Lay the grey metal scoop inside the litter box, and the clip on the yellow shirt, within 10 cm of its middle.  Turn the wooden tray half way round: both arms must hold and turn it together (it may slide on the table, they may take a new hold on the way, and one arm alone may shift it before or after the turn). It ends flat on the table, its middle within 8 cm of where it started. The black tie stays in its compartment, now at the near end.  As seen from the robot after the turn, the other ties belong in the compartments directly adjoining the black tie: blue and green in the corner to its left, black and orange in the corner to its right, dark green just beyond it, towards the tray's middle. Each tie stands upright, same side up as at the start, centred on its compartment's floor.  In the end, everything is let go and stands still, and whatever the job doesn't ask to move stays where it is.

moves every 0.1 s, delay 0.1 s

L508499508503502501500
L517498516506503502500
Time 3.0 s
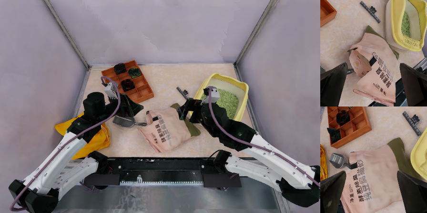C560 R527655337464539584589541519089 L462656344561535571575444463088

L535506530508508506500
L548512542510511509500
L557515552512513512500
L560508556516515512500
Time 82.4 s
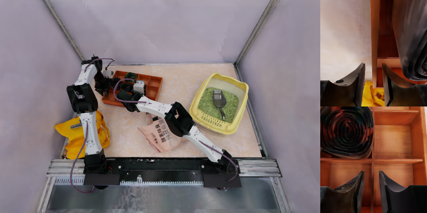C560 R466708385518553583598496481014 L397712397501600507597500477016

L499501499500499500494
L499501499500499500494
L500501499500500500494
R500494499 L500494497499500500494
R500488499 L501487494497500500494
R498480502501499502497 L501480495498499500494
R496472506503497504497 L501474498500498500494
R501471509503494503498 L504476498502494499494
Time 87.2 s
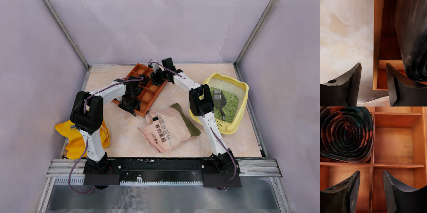C560 R478710427424554537543498590039 L449712362491600502547503588039

R499496500 L498500499
R500496500
R500496500
R501496501
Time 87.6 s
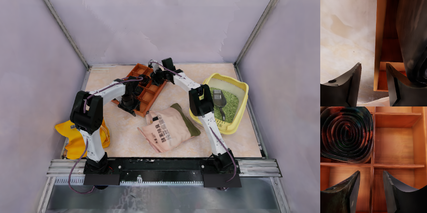C560 R478710427424554537543499590039 L448713362491600501546503589039

R501497501
R500497501
R500497500
R500497500
R501497501
R502494498499500499500 L499493496498500501500
R503491495497500498500 L497487491496500502500
R502475497499500499500 L497473492497500502500
R500457501501500500500 L499459497
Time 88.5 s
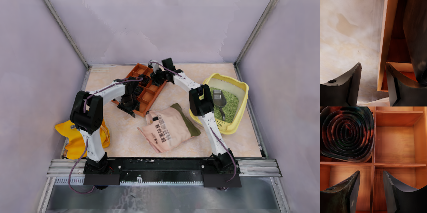C560 R479710426425555536543500590039 L448712360490599498546507589039

R498436506506510502500 L496443504500511500500
R497424508508521504500 L492432507501521499500
R500431498506534503500 L482437517502534498500
R498433491506542503500 L473447521502543498500
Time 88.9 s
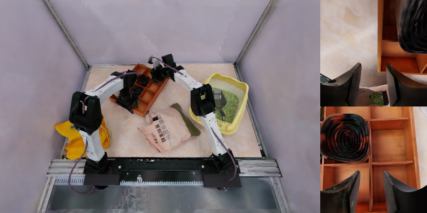C560 R481700426429555543552500585039 L447700363490599498553507584039

R499450478505547502500 L461466527501549498500
R504467471503551501500 L454483532500553499500
R514485464501554499500 L451498533497555500500
R521494463501556497500 L450502533496557500500
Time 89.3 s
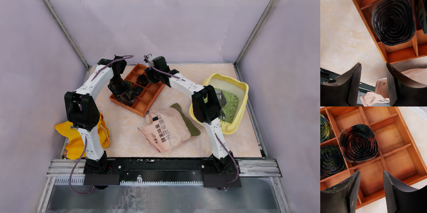C560 R479690414451557566579499561039 L435688373493600505581503558039

R525494465503557497500 L452499536498558499500
R526491465505558497500 L453496538500558498500
R528494467505558497500 L456502540502557498500
R529497469506558496500 L460511540504557499500
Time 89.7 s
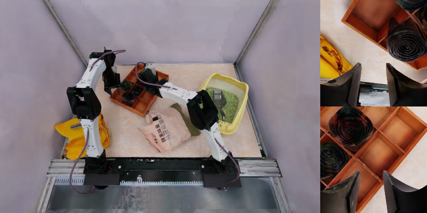C560 R481692399488560579598496518039 L420689385497600505599503514039

R526504479507553496500 L470521533503552499500
R529522481504548493500 L478527528504548499500
R529531484501537491500 L488522519503537499500
R526526488501528491500 L494516514503529498500
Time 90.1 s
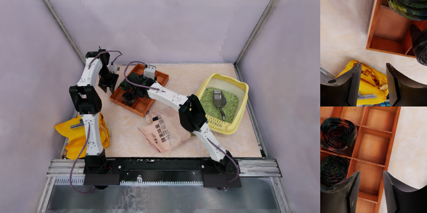C560 R480691393522557579596503472039 L410696392500600504595501470039

R524512489502517491500 L499510511503519499500
R520500491503510491500 L501508509502512499500
R518495491502506491500 L501506509502507499500
R514494493502504491500 L502506508502504498500
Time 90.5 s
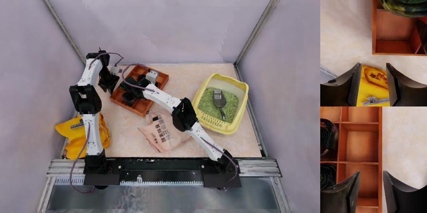C560 R483698391535558574590502456039 L409698393502600504589501454039

R511494495502502492500 L503505508502503498500
R509495496503501492500 L503504508503503498500
R508500496502501492500 L502503508503502499500
R507501497501501493500 L502502506
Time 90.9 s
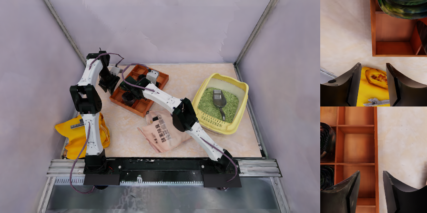C560 R485696390538556574589500454039 L410699394503600505587500451039

R506500498501501495500 L501501503
R504501501
R501501502
R500502501 L501501498
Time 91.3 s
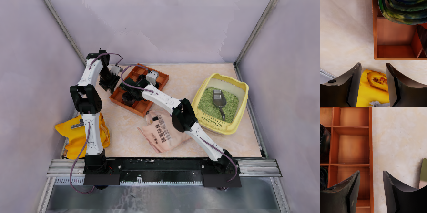C560 R486695389542553574588496453039 L410699395503600507587501451039

R499502501 L501501498
hold
hold
hold
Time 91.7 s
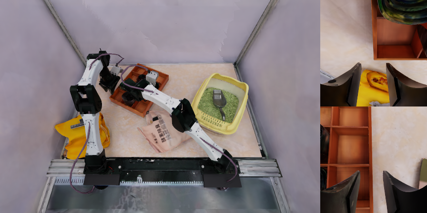C560 R487696389542553574588495453039 L410700395503600507587500451039

hold
hold
hold
hold
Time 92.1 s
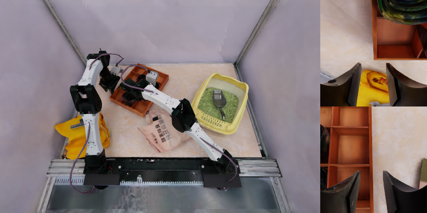C560 R486696389542552574588495453039 L410700395503600507587500451039

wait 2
R497506503501499503500 L500505504502499500500
R493511505502499505500 L500512508504499500500
R495521505502499504500 L499521507504499500500
R496519504502499504500 L499524506504498500500
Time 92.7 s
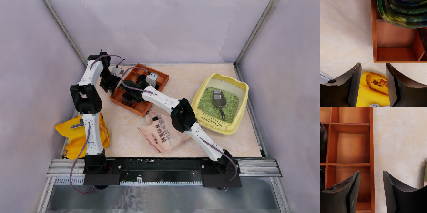C560 R486700389542552574588495453039 L410703394503600506587500451039

R498516503501499503500 L499520505504498500500
R500511501501499503500 L499514505505498500500
R500503501500499502500 L499505505504499500500
R502501499 L499499504504499500500
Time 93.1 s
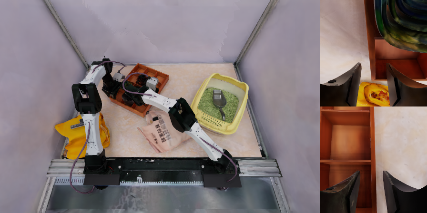C560 R486709389542552574588495453039 L410713393503600503587498451039

R501493500 L500492505504499500500
R501493500 L500491504504499500500
R502490500 L499490504503499500500
R501488500 L499490504503499500500
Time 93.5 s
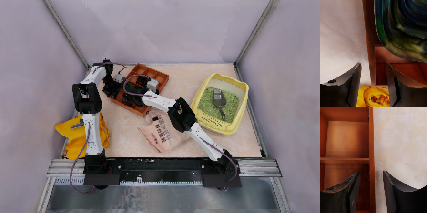C560 R486711389542552574588495453039 L410715393503600503587499451039

R501488500 L499489504503499500500
R501488500 L500489504503499500500
R500487500 L500489504503499500500
R499486501 L499489504503499500500
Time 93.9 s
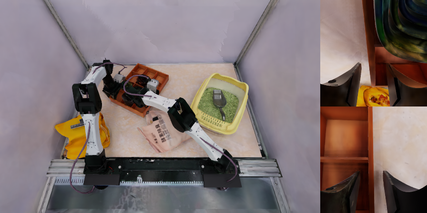C560 R486712388542553574589494454039 L410715393503600503587499451039

R499489501 L499490504503499500500
R500496501 L499491503
R501504500 L499494502
R502508499 L499498502
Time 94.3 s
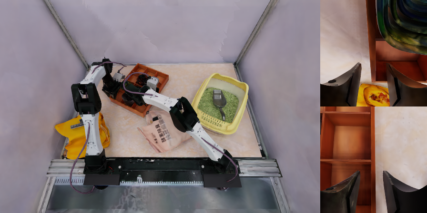C560 R486707389540553575589498454039 L410713393503600506588500452039

R502507499
R502506500
R501505500 L499502499
R501505500 L500503499
